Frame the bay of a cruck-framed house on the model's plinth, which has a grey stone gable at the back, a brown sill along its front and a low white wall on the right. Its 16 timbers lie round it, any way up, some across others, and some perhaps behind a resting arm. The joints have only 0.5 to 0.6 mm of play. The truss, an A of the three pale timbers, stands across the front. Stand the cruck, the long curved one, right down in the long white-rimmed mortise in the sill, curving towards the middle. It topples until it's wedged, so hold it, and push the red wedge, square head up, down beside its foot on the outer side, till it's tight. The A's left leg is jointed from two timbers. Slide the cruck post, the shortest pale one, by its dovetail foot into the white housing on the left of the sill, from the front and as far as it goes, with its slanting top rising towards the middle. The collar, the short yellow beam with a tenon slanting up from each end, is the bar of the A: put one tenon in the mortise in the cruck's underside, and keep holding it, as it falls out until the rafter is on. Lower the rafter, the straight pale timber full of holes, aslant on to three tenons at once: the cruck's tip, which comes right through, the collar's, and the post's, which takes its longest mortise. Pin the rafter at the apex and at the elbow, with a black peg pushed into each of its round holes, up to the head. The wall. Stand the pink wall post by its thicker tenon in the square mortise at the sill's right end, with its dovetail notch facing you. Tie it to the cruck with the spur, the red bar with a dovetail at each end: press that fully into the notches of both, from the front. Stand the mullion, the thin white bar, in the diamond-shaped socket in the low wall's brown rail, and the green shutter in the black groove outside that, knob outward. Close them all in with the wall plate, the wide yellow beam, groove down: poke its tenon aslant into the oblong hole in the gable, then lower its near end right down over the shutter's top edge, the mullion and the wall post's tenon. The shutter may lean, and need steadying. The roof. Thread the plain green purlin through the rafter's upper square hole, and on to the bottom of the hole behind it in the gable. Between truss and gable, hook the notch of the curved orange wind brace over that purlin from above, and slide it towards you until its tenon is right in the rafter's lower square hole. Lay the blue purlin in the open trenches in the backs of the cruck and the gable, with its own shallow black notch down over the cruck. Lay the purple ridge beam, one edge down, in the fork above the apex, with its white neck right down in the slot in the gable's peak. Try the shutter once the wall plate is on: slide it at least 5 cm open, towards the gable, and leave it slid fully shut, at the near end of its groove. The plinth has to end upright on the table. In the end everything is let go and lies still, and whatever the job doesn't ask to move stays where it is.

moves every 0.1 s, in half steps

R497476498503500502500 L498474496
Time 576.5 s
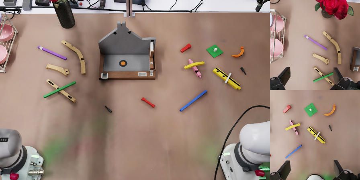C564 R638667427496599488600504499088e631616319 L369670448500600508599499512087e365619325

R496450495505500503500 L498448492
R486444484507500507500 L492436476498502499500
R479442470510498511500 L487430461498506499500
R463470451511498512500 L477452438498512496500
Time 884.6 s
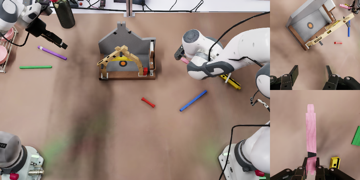C564 R589760418536592515557465574018e608622328 L417710415561579491561446442059e367615309

R487460501510486476490 L569536548506516490500
R483460501510484476490 L571540552507518488500
R479458503513482475490 L575542557509518486500
R477456502514480471490 L582544561510522485500
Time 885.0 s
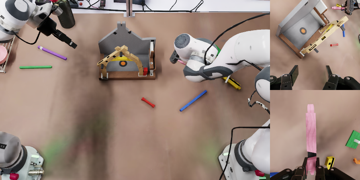C564 R586757417543588521545459579018e606622326 L428713418564575487551445435059e369617317

R480460502513484475490 L567542554507518488500
R473458502513482475490 L570546554509520486500
R469456504514480474490 L573550553508522484500
R466454505515478472490 L581554556510526480500
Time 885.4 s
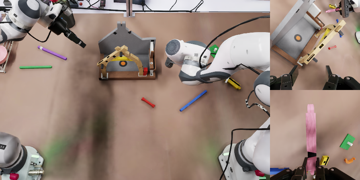C564 R582754415550582527532453583018e604622325 L438718423568572483540445427059e372621327

R473462505516484479490 L563546547505520484500
R466460505516482475490 L565552536506524483500
R461458506518476471490 L568556526507528478500
R460458508518478471490 L563554521507526478500
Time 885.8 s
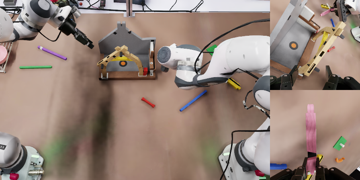C564 R577750414555576535518449584018e602622323 L448723426570567477527445421059e374626336

R443458504517472468490 L545544519503518483500
R434456503520468465490 L526530519502510489500
R421454505521462459490 L513516517500504493500
R414456505520460456490 L506508513
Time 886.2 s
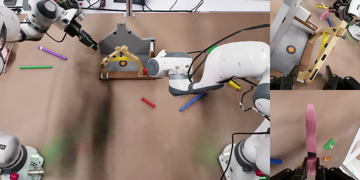C564 R568745411559566547496444583018e599623320 L452727427571565474520445419059e376629341

R409460506519458455490 L505506510
R408462508519458455490 L504508509
R408462511517456454490 L502510508
R410462512519456455490 L502510508
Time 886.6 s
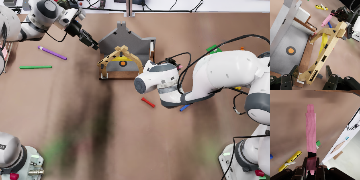C564 R556740408559552562468444576018e592625317 L452727428572564474519445419059e376630342

R410462512519456455490 L500508507
R410464512519456455490 L500502504
R413468511519458455490e450530497
R414470512519458458490e454530497 L501496498
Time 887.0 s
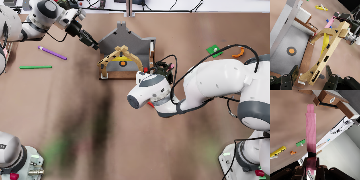C564 R545737406554536576442450564018e586628315 L452728429573563474519445419059e376631344

R420476514517460461490 L499496497
R426480517516462463490 L500498496
R434480518517464466490 L498498496
R437482517516464467490 L498498496
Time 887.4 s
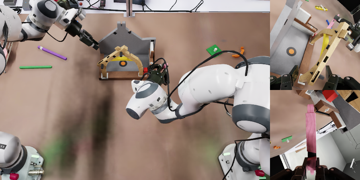C564 R538735407545525586424459551018e582630315 L452728429573563473518445419059e376631344

R439484514516464470490 L498498496
R445488513516466470490 L498498496
R451490510516466470490 L498498496
R457492508515468472490 L498498496
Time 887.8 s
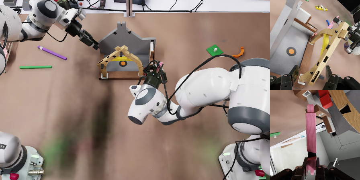C564 R532735408535517592413469538018e580632315 L452728429573563473518445419059e376631344

R461494509514468474490 L498498496
R465494511514468474490 L498498496
R468496510515470476490 L498498496
R469498511514472478490 L498500496
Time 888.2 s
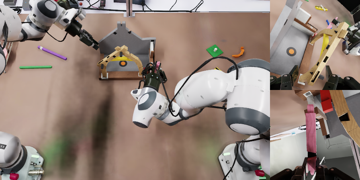C564 R529736409525511596406479527018e579633315 L452728429573563474518445419059e376631344

R472500511513474480490 L498500496
R472500511512474481490 L498500496
R472502511511474483490 L498502496
R473502509511474483490 L498502496
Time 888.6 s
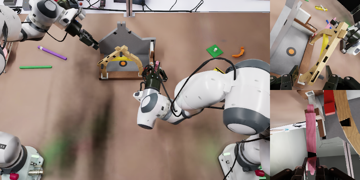C564 R528737411518506598403487519018e578634315 L452728429573563474518445419059e376631343

R473506509509474482490
R473508509508474484490
R472512511508474484490
R474514512508474484490
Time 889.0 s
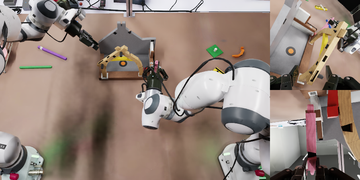C564 R527739413511503599401495511018e577635315 L452728428573563473518444419059e375630343

R474516512507474485490
R475516510506478487490
R476514508506480490490
R476514508504484493490
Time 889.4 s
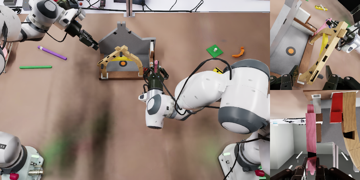C564 R527741415505501600400500505018e576636316 L452728428573563473518444419059e375630343

R476514508505486496490
R475514510504488498490
R473512509503488499490
R471508508504488500490
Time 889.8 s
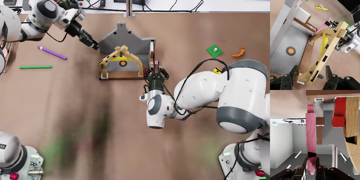C564 R528743415504501600400502504018e575637317 L452728428573563473518444419059e375630343

R470506507504488500490
R470504507503488502490
R470502507503488502490
R470502507503488502490
R470502507503488502490
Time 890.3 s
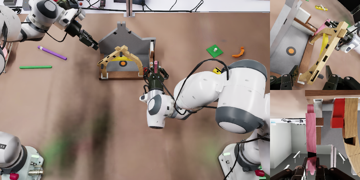C564 R527743415502501600400503502018e575637317 L452728428573563474519445419059e375630343

R475502506503492502490
R483502504502494504490
R488502500
R493500500
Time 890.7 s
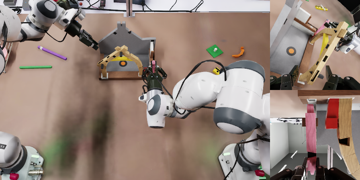C564 R524743416499500600400502499018e574638317 L452728428573563474519445419059e375630343

R498500499
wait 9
R503502502
R503504502
R504506505
R503510507502502501490
R505512508
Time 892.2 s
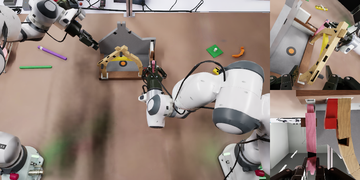C564 R524744416499500600400501499018e573639317 L452728428573563474519445419059e375630343

R504514509
R502510508
R500508507
R500506507
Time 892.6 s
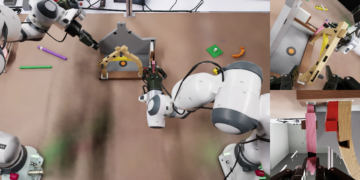C564 R524745416499500600400501499018e572639317 L452728428573563474519445419059e376630343

R500504507
R500504507
R500504507
R500502507
R501502506
R500500504
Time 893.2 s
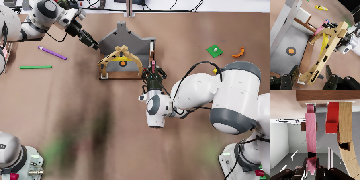C564 R524746417499499600400501499018e572640317 L452728428573563474519445419059e376630343

hold
hold
hold
hold
